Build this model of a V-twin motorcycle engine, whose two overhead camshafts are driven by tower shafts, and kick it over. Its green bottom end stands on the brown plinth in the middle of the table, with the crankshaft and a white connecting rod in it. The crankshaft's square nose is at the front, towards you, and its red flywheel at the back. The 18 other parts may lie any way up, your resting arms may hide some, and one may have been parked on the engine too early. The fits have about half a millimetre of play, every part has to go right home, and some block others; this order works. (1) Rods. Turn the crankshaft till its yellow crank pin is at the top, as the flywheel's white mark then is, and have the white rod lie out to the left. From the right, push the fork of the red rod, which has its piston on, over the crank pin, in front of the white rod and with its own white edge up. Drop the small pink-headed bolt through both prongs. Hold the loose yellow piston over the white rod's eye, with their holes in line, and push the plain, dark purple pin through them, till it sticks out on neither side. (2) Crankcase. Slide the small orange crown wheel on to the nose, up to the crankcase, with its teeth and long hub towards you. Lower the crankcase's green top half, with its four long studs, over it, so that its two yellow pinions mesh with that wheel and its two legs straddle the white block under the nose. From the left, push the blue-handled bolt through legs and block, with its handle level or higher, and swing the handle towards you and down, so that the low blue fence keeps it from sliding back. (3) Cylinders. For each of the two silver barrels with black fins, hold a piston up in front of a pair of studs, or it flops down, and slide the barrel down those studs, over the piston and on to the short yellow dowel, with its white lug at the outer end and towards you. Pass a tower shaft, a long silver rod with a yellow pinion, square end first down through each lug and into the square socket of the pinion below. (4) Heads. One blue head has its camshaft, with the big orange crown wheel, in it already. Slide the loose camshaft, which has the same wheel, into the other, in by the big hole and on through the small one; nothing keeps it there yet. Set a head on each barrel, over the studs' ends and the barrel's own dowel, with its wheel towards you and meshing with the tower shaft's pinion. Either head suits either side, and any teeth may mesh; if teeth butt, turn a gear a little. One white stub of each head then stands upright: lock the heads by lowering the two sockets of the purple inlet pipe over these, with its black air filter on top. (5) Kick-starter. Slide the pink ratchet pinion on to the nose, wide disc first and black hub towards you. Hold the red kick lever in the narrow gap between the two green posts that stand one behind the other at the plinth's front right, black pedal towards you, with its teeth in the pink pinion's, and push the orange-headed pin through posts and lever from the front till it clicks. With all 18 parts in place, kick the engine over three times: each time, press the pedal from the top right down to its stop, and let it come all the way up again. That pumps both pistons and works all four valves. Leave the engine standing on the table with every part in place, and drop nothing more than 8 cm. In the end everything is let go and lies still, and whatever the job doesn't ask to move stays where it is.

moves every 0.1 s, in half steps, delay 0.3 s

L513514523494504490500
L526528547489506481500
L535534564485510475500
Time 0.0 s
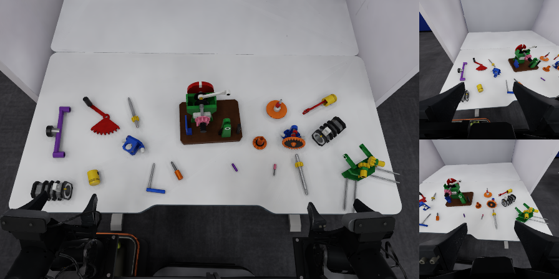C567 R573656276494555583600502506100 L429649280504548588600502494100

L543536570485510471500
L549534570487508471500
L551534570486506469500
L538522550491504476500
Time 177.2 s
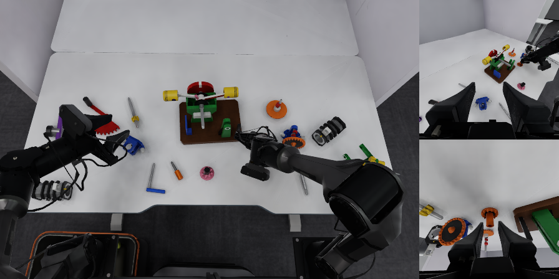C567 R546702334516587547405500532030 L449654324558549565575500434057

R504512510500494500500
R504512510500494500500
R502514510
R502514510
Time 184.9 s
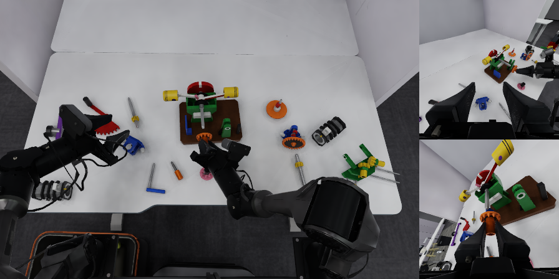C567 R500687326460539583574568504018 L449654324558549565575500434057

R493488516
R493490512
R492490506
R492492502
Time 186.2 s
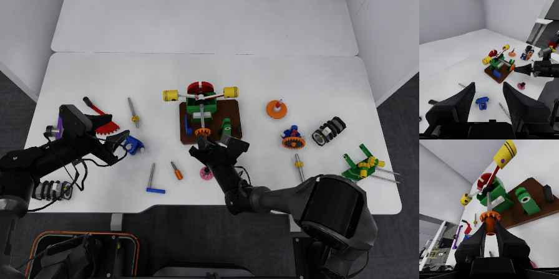C567 R499685329460537584572569504018 L449654324558549565575500434057

R502496506500500502490
R502496508
R502496508500500504490
R500498506
R500498504
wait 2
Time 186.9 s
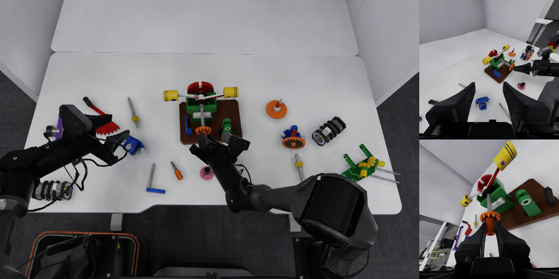C567 R499685331460536584571570505018 L449654324558549565575500434057

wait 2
R500498502498500502490
R498500504
R498500504
R498500504
R498502504
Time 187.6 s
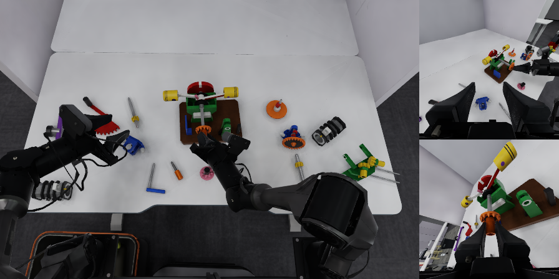C567 R500684331459535584571571504018 L449654324558549565575500434057

R498502504
R498502508
R499500512
R497500514
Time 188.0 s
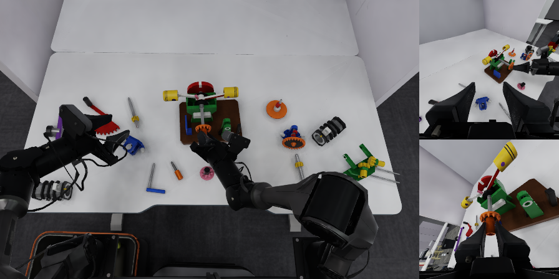C567 R499684332459536584571571504018 L449654324558549565575500434057

R499498518
R499498520
R499498520
R499498520
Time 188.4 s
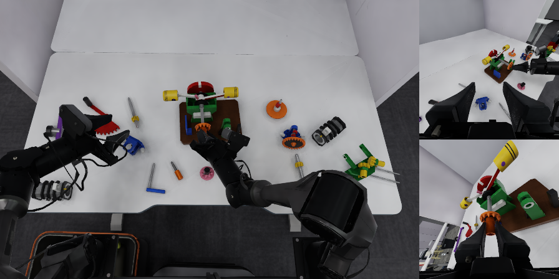C567 R499685334459536584571571504018 L449654324558549565575500434057

R499498520
R499498520
R499498520
R499498520
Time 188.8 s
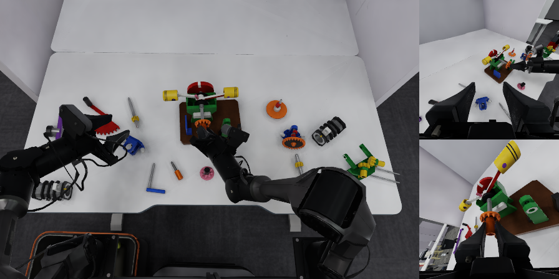C567 R499685337459536584571571504018 L449654324558549565575500434057

R499498520
R499498520
R499498520
R499498520
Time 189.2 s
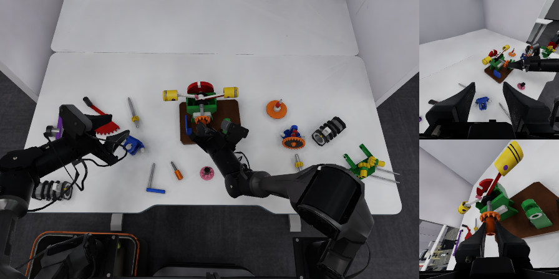C567 R499685340459536584571571504018 L449654324558549565575500434057

R499498520
R499498520
R499498520
R499498520
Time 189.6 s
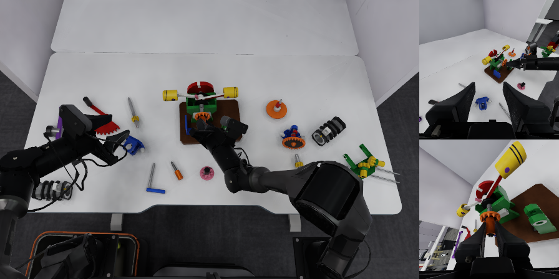C567 R499685343459536584571571504018 L449654324558549565575500434057

R499498520
R499498516
R499498514
R498498510
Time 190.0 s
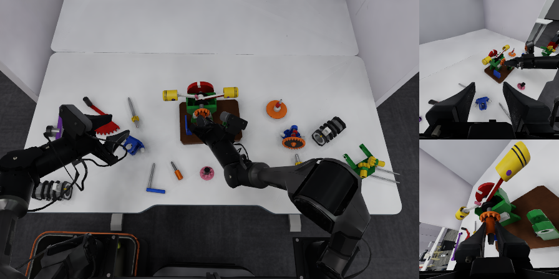C567 R498685346459536584571571504018 L449654324558549565575500434057

R500498510
R500498510
R498498510
R498498510
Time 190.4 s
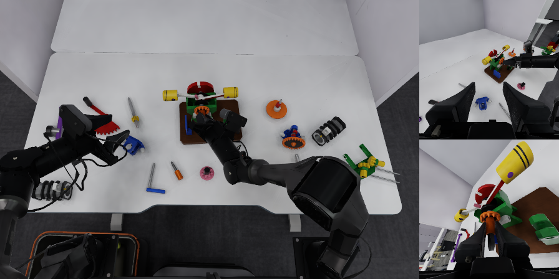C567 R498685347459536584571571504018 L449654324558549565575500434057

R500498510
R500498510
R500498510
R500498508
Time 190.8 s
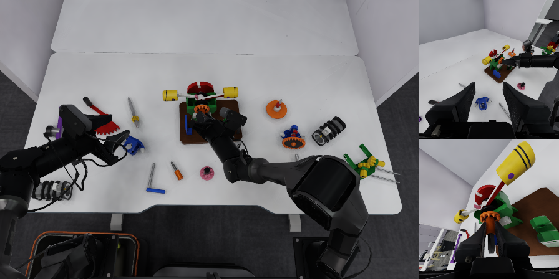C567 R498685348459536584571571504018 L449654324558549565575500434057

R500500500
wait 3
R500500500500500500523
R500500500500500500523
R500500500500500500517
hold
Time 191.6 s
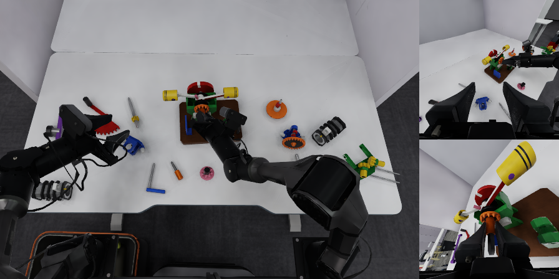C567 R498685348459536584571571504023 L449654324558549565575500434057

hold
hold
hold
hold
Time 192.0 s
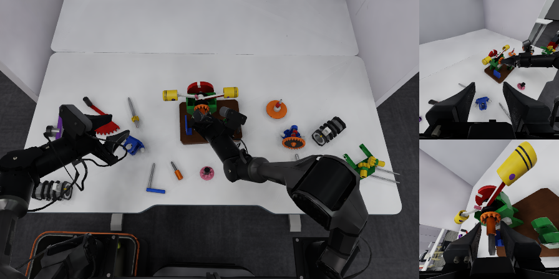C567 R498685349459536584570571504039 L449654324558549565575500434057

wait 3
R509494484
R516488467
R528470461498504506500
R532454462497510512500
R549442478489520523500
R566440491483526529500
R578454498477528531500
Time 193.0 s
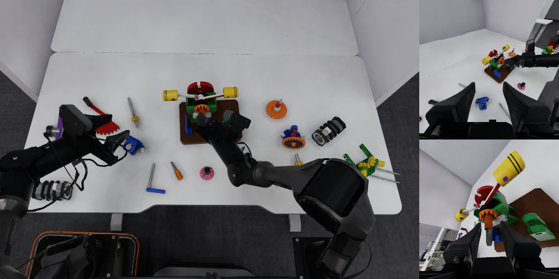C567 R502682344459536584570572503039 L449654324558549565575500434057

R586466502475528531500
R566482499479522523500
R568492495479522525500
R576498490477524527500
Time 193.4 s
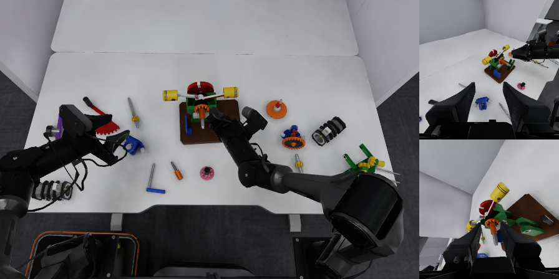C567 R513672344466537587556582487039 L449654324558549565575500434057

R560502491483518521500
R561506487483522523500
R569510483481524525500
R557510483485520521500
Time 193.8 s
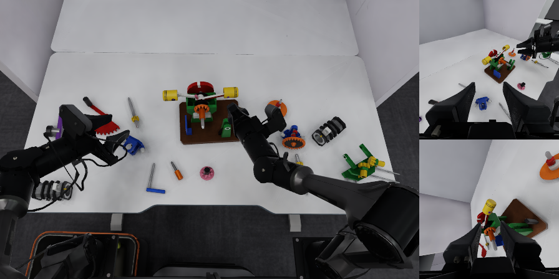C567 R524670344473541587543586472039 L449654324558549565575500434057

R559512481485522523500
R563512479485526525500
R577514476483532529500
R581514472483534531500
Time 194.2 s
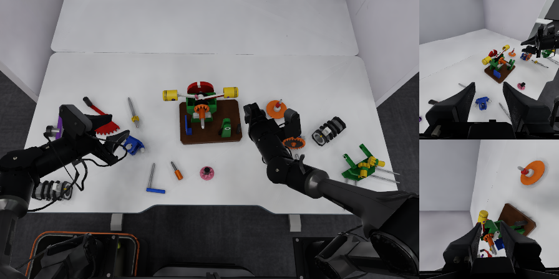C567 R533671342478544587530588463039 L449654324558549565575500434057

R583514470486534533500
R583514468488536533500
R557512475491524524500
R559510475491526524500
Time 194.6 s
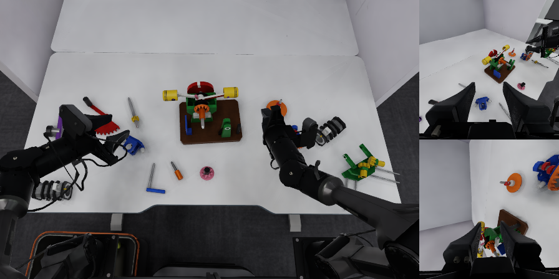C567 R547672339488548587508588453039 L449654324558549565575500434057

R565510471489528527500
R551510476491522522500
R555512471491524524500
R562514467491528526500
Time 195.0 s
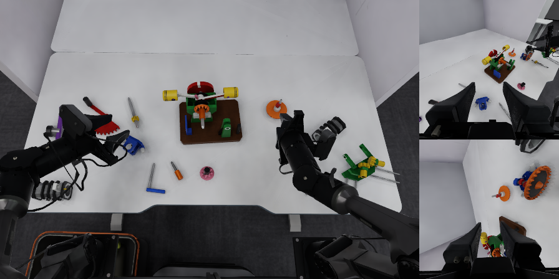C567 R558673336496550587488586450039 L449654324558549565575500434057

R547512474493522520500
R551514470491524524500
R558516463489526529500
R544514468491522524500
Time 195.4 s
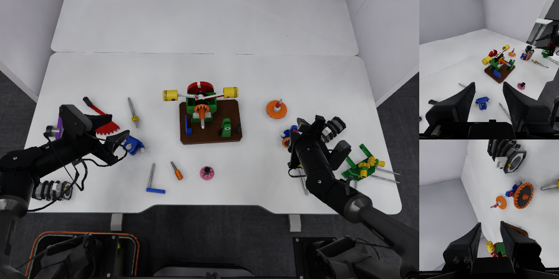C567 R568674332503552585471582451039 L449654324558549565575500434057

R544518462491522526500
R552520457491526528500
R560524449490532535500
R557528445488532537500
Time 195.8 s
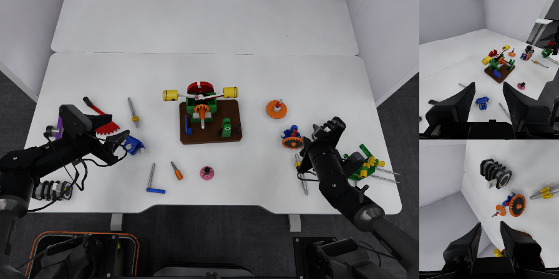C567 R577675328508555583455576453039 L449654324558549565575500434057

R551530441488532539500
R547534438488534541500
R537534438490534541500
R533534440490534541500
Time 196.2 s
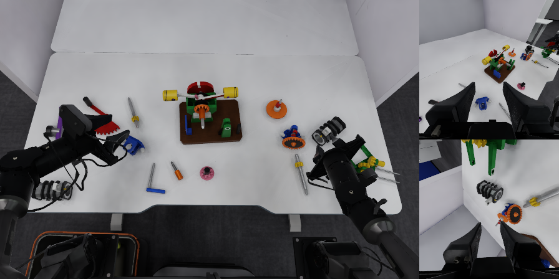C567 R589678320514561578434565461039 L449654324558549565575500434057

R529532443492534538500
R527530443492534536500
R523530443492534534500
R523528445494536534500
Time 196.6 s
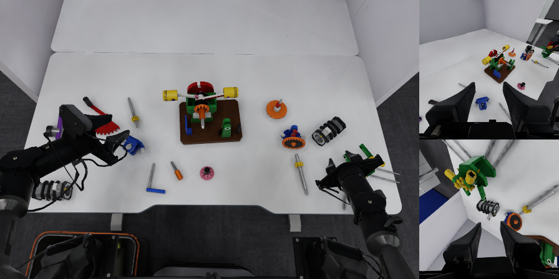C567 R597682311518568571415547476039 L449654324558549565575500434057

R524524451494536534500
R524520457496536532500
R529514469500534532500
R533508482504534534500
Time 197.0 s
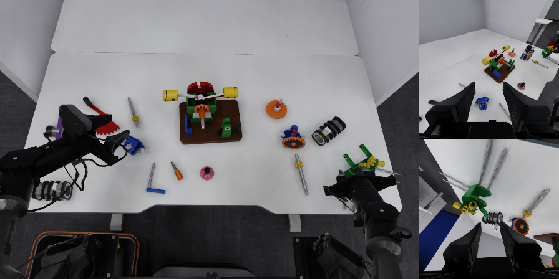C567 R604686302521573564405532495039 L449654324558549565575500434057

R522500495505522524500
R517500511507514522500
R513502519507510520500
R513502523507510520500
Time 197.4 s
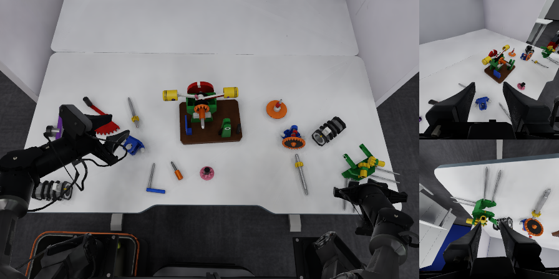C567 R611687297524577560403519515039 L449654324558549565575500434057

R511502521507508518500
R509502520507508516500
R507500518507506514500
R503500516507504512500
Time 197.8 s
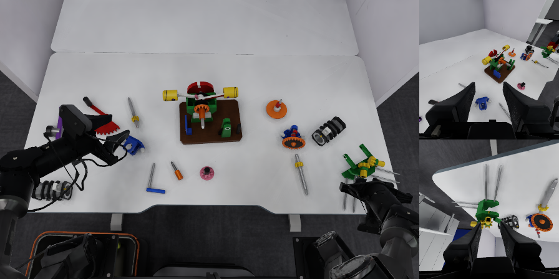C567 R614688299522577560403510522039 L449654324558549565575500434057

R503500516507502512500
R501502518507502512500
R499500518506502510500
R495498514506500508500
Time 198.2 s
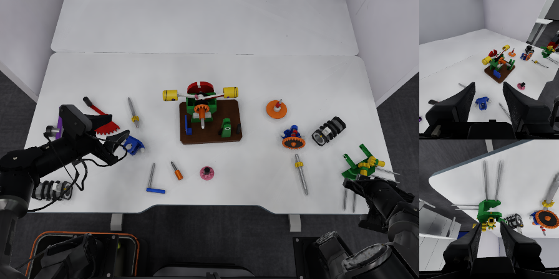C567 R617690300520578559404505526039 L449654324558549565575500434057

R495496512504498506500
R492496510504498504500
R492498508504498504500
R490498508502498506500
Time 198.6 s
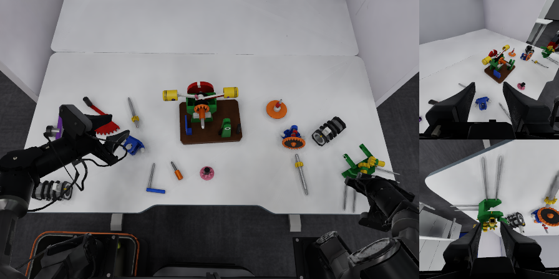C567 R617690302519578560404502527039 L449654324558549565575500434057

R490498508502498506500
R490500506
R492500504
R496500502
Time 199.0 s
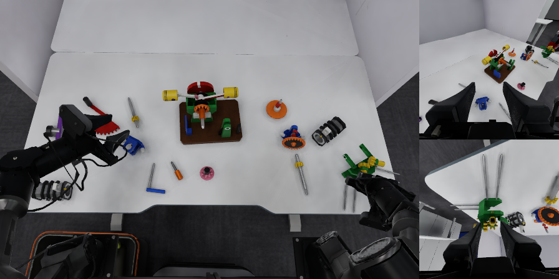C567 R618689302519577561404502527039 L449654324558549565575500434057

hold
hold
hold
hold
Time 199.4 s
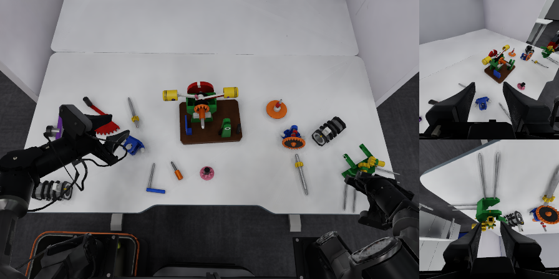C567 R617689303517577561404500527039 L449654324558549565575500434057

R502508508
R503514516
R507516518
R511512514502502496500
R512510509
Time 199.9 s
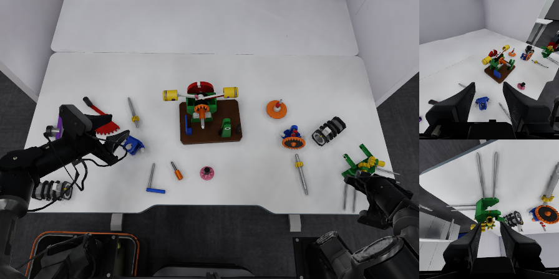C567 R616691304515578561403498526039 L449654324558549565575500434057

R510510510
R508512508
R508512508
R508514508
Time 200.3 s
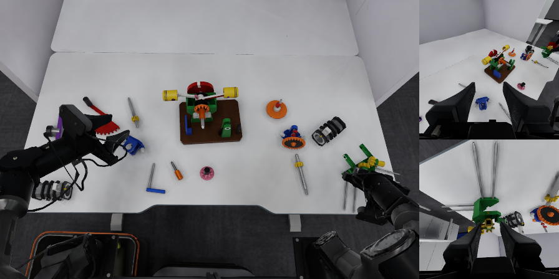C567 R617693306515577562403499526039 L449654324558549565575500434057

R508510504
R508506500
R506502498
R506502498
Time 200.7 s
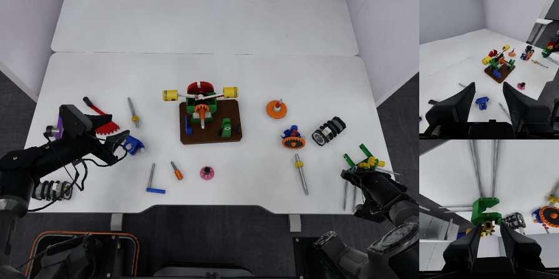C567 R617694308515577562403499526039 L449654324558549565575500434057

R506502496
R506502496
R504500498
R502500498
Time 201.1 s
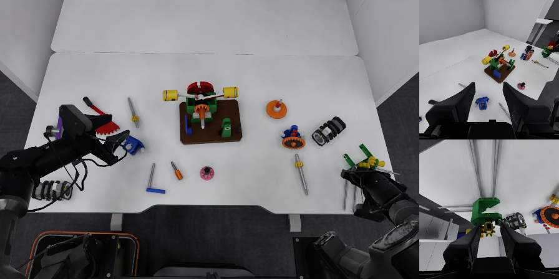C567 R617695308516577562403499526039 L449654324558549565575500434057

hold
R500500500502500502460
R500500500502500502460
R498500500502500502476
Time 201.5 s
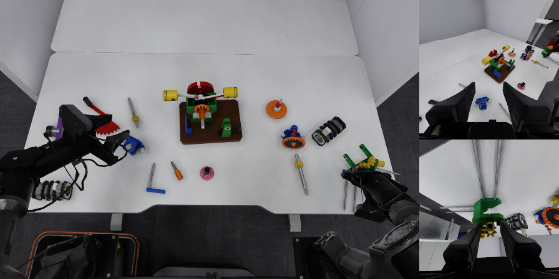C567 R618695308517577561404500526039 L449654324558549565575500434057

R498500500500500502484
R498500500500500502484
R498500500500500502484
hold
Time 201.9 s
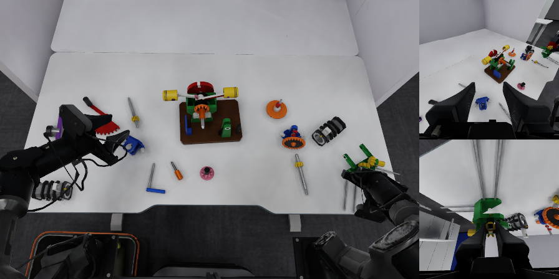C567 R618695308517577561404500527017 L449654324558549565575500434057

hold
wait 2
R498476502
R498452502
R494434508503490486490
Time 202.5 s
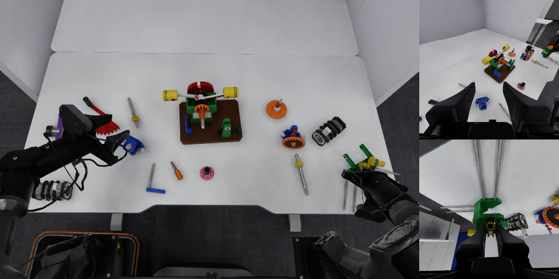C567 R618695308517577561404500527017 L449654324558549565575500434057

R493424518507478472490
R489424529510470461490
R488426535512468461490
R484426539512466459490
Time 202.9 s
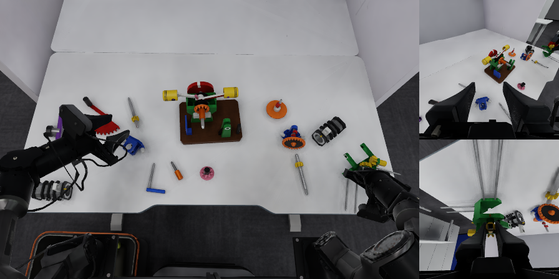C567 R616689308516577561403502523017 L449654324558549565575500434057

R482426541512466459490
R478428543512464457490
R478430543512466457490
R474430545512464455490
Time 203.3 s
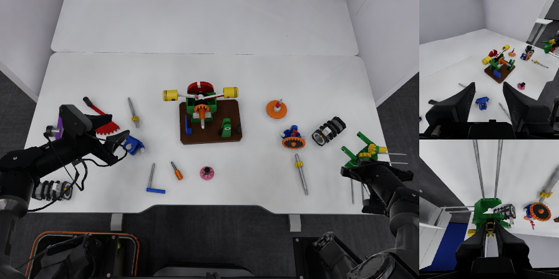C567 R611680313515572568402517505017 L449654324558549565575500434057

R474430545512464455490
R470430547512464455490
R468432548512464453490
R466432548514464455490
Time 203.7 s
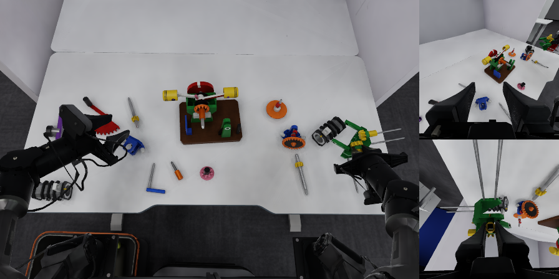C567 R604674319511567573407532484017 L449654324558549565575500434057

R464434548516464457490
R462434550518464457490
R458434552520464455490
R456438552520464455490
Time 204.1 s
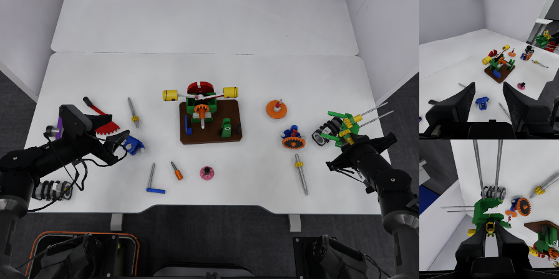C567 R595669325504565576420548463017 L449654324558549565575500434057

R454442552520464457490
R450444552522464459490
R446444553524464461490
R442444553526464461490
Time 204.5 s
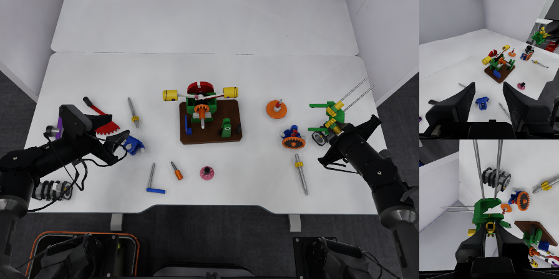C567 R585664331497562579441562449017 L449654324558549565575500434057

R438444553528464461490
R436446551528466461490
R434446549530466461490
R430450547530466462490
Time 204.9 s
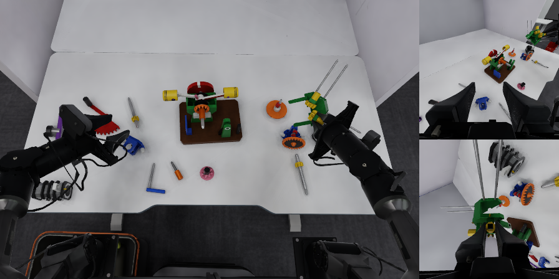C567 R573662336488559580465573441017 L449654324558549565575500434057

R426450546530464462490
R424452544532466464490
R422452542532466464490
R450452534529478475490
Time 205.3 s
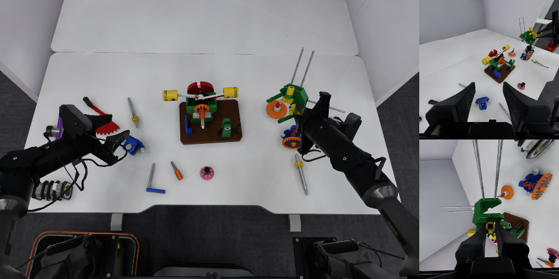C567 R560661341479557579492580440017 L449654324558549565575500434057

R448452535531478474490
R438454535533476474490
R452452532529484481490
R445452531529482481490
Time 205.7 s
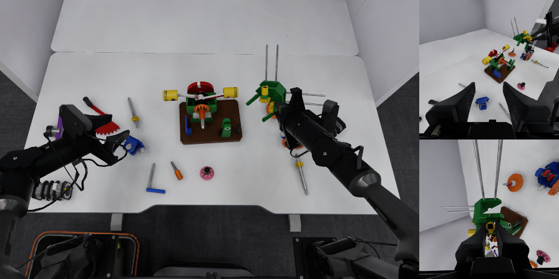C567 R548662343472556578514583445017 L449654324558549565575500434057

R437454531531480478490
R451454530529484483490
R443456529531482480490
R435458527531478480490
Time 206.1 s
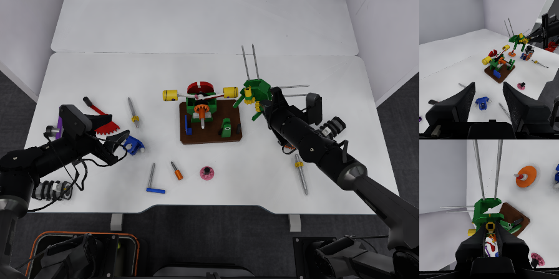C567 R538663345466555577532583454017 L449654324558549565575500434057

R447456529531482484490
R439462523531478480490
R427468520531474478490
R437466517529478483490
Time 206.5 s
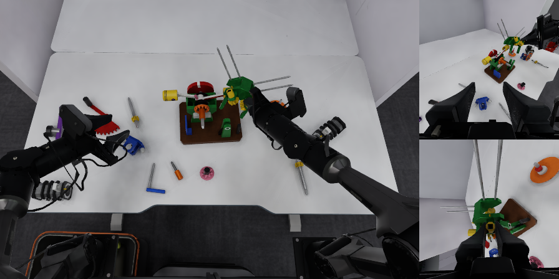C567 R528663347462553576545582465017 L449654324558549565575500434057

R424470512529472481490
R422478506527470479490
R440480507523476483490
R446482507521480485490
